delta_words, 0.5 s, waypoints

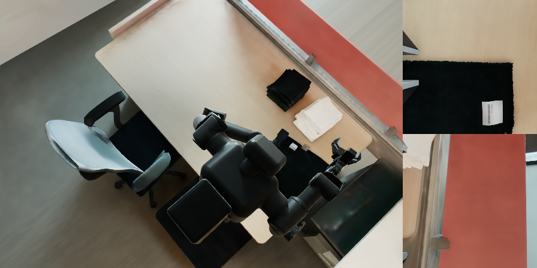R 748 1582 472, 62 26 74, 77 0 -64, 107. L 390 1775 478, 22 96 15, 76 -7 -65, 32. Camera 1805, 0 95 32, 100 0 0

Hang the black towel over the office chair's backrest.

L right 1 down 12 away 1 ccw 1
